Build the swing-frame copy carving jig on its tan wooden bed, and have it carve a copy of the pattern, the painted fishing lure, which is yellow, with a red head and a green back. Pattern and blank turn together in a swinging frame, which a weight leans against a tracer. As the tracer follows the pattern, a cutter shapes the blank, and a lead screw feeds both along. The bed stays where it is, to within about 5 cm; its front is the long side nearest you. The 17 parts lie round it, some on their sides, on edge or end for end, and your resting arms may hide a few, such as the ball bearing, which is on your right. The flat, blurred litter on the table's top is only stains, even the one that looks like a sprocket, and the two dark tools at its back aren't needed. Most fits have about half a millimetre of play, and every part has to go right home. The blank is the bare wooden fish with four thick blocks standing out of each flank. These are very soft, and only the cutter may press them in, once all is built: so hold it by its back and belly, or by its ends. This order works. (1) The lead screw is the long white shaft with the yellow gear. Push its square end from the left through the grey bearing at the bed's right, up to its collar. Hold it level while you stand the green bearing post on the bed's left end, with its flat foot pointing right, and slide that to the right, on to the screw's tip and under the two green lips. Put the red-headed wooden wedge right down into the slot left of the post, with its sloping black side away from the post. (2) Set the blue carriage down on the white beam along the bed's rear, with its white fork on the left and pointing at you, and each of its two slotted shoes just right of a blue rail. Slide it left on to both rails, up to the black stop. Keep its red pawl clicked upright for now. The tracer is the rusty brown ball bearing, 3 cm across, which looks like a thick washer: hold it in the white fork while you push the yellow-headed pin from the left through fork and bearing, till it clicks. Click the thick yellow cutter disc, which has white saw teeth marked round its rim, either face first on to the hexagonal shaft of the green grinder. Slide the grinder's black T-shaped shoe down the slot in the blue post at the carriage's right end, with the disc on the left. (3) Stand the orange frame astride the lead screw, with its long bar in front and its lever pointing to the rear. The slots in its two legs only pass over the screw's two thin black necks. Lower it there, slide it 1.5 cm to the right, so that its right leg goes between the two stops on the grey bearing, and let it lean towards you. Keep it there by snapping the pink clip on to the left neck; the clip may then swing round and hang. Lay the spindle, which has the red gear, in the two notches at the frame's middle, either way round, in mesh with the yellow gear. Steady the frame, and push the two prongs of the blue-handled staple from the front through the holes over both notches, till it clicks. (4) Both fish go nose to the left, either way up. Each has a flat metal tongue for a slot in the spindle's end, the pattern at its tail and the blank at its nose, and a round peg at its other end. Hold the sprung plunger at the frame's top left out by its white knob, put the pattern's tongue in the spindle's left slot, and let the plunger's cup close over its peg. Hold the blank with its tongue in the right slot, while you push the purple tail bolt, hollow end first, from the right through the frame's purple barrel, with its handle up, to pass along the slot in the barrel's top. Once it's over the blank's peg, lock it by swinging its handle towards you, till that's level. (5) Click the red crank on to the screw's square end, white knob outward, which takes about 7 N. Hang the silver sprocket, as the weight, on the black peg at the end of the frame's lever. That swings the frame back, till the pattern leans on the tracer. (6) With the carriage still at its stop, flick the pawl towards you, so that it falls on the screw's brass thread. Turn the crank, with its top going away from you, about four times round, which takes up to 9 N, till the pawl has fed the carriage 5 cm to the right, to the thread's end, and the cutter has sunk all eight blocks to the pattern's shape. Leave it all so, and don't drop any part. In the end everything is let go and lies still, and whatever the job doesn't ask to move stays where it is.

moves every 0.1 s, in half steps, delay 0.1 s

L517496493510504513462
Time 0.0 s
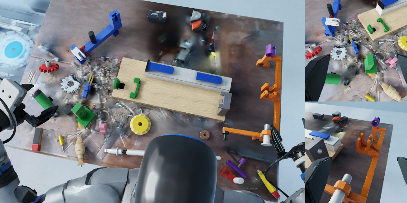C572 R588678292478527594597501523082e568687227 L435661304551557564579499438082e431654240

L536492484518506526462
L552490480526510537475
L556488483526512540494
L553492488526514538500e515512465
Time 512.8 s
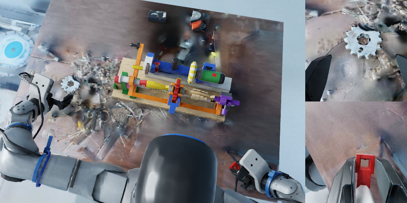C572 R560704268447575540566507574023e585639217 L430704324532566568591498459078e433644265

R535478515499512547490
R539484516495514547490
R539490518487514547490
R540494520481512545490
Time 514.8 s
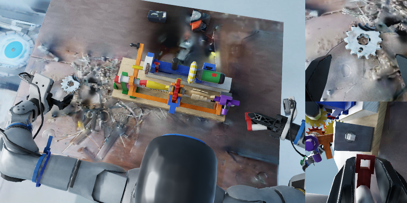C572 R570698303416529546535594504022e588663253 L430704324532566568591498459078e433644265

R489494524489518524490
R491488522495514523490
R491488520497512523490
R489492520498514525490
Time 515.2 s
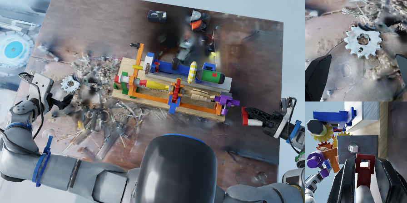C572 R568699307418520553520598494022e586666255 L430704324532566568591498459078e433644265

R493490517499510518490
R492490515501510518490
R490494514499512522490
R486492516500514526490
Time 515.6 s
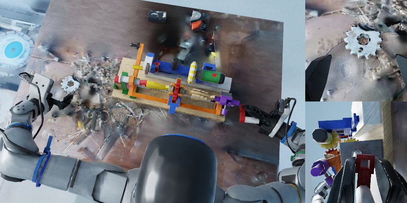C572 R566699309420512558508599491022e585669256 L430704324532566568591498459078e433644265

R492492513501510518490
R497492509502504510490
R499492504
R496496503
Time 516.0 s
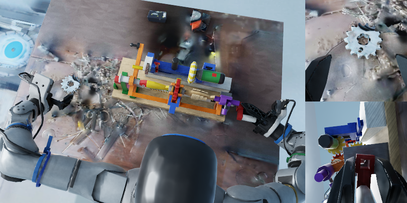C572 R565698310422504563498600491022e584671255 L430704324532566568591498459078e433644265

R496498503
R496498503
R496498503
R494498501
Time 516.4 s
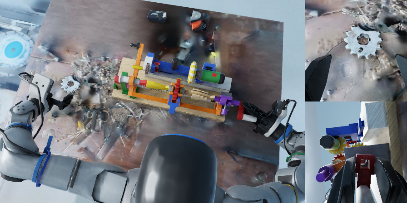C572 R565698310423504563498600491022e584671256 L430704324532566568591498459078e433644265

R494498501
R490494503506502497490
R487490506514506498490
R487484510516506500490
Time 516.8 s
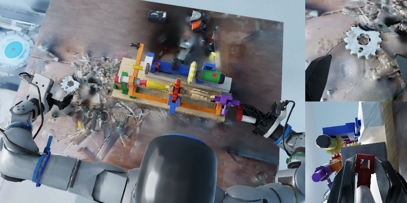C572 R565700309423506564499600490022e584671255 L430704324532566568591498459078e433644265

R492482513512502500490
R495486509506500501490
R497492505
R495490505
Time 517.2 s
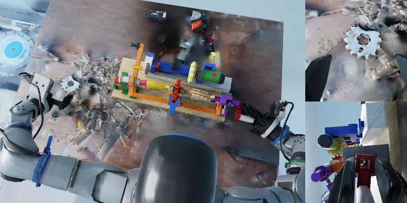C572 R564699310425503566500600495022e584673252 L430704324532566568591498459078e433644265

R495492505
R495492505
R497492505
R497492505
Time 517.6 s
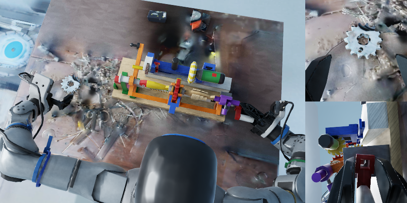C572 R564699310425503566499600495022e584673252 L430704324532566568591498459078e433644265

R493488505
R489486508504496501490
R489484508507496503490
R493490505
R494496503
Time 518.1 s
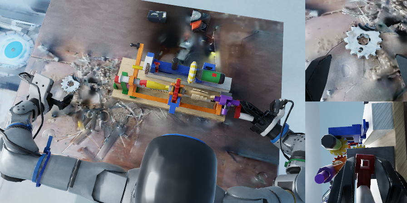C572 R564697311425501566499600497022e584673252 L430704324532566568591498459078e433644265

R496496503
R494496503
R494496503
R494496503
R494496503
R494496503504498497490
R492498503506498497490
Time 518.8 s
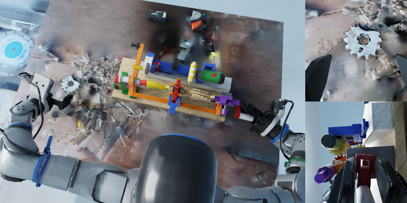C572 R563697311424501565499600497022e584673252 L430704324532566568591498459078e433644265

R490496503506498497490
R490494503
R488494504
R489490506
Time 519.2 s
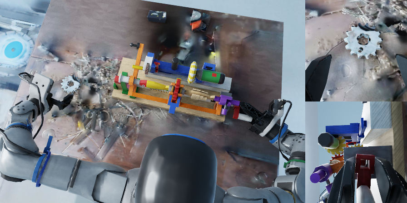C572 R563698311424502565501600498022e584673251 L430704324532566568591498459078e433644265

R489490506
R486488504505496503490
R486488504505496503490
R486490502503496504490
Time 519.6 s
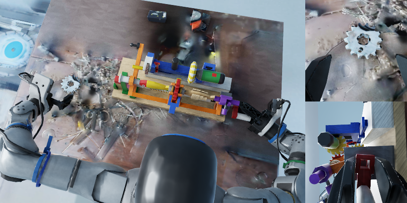C572 R562698311424502565501600498022e583674251 L430704324532566568591498459078e433644265

R486490504503496504490
R486490504503496504490e490512503
R490490503e492512503
R494490503
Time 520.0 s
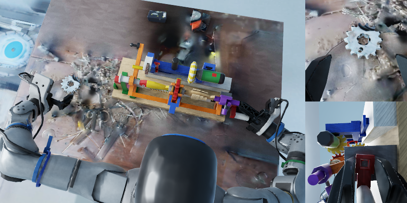C572 R560698312423501564500600498022e583675251 L430704324532566568591498459078e433644265

R496490501
R494490501
R494490501
R494490503
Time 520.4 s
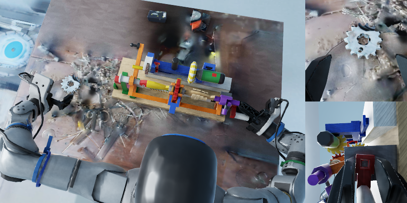C572 R560698311423502564500600498022e582676251 L430704324532566568591498459078e433644265

R494490501
R494492501
R494490501
R494490501
R490490503
R484490504501500504490
R482490503
R478488503503496506490
R480488503503492504490
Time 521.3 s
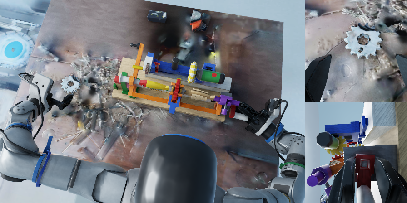C572 R560698312425502566500600497022e582677250 L430704324532566568591498459078e433644265

R478488501503492506490
R478488501503492506490
R480486503505492505490
R480488503505492505490
R480488503505492505490
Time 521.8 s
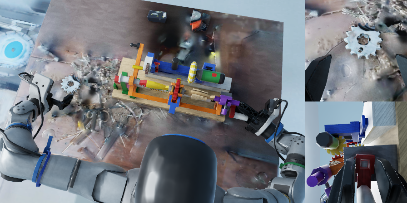C572 R560698312425502566500600497022e582677250 L430704324532566568591498459078e433644265

R480488503503492506490
R480488503503492504490
R480488503503494504490
R480488503505494503490
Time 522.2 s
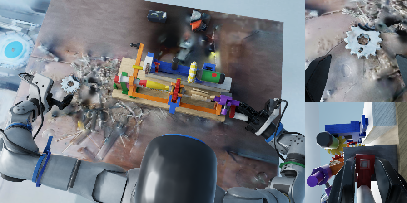C572 R560698312424502565499600497022e582676250 L430704324532566568591498459078e433644265

R480486503505494503490
R480488503505492505490
R480488503505492505490
R480488501503492506490
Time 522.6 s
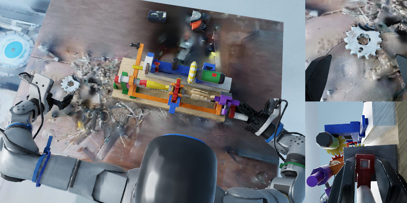C572 R560698312425502566500600497022e582677250 L430704324532566568591498459078e433644265

R480488503503494504490
R480488503503494504490
R480486503505492505490
R480488503505492505490
